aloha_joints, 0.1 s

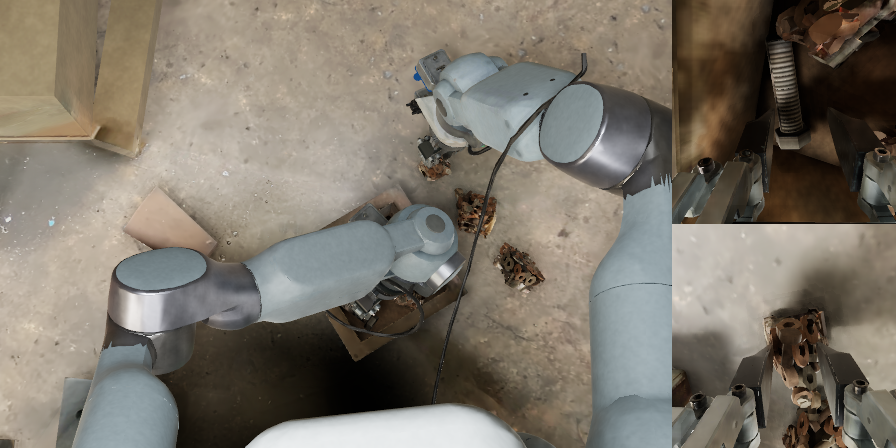R joints 11 79 -122 48 133 -32 -4, 502 -183 43, -2 5 -100, 39 -92 -6, 30. L joints 19 -91 69 -59 -148 -21 -76, 281 -46 32, -13 21 -97, 60 -76 -25, 35. Camera 107 20 1450, 21 -2 -98, -10 -99 0
[0.332, -1.582, 1.205, -1.038, -2.585, -0.366, -1.320, 0.34, 0.197, 1.383, -2.128, 0.844, 2.329, -0.562, -0.062, 0.29]

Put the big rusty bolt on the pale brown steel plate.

[0.350, -1.589, 1.210, -1.002, -2.583, -0.350, -1.298, 0.33, 0.190, 1.385, -2.129, 0.838, 2.329, -0.563, -0.062, 0.00]
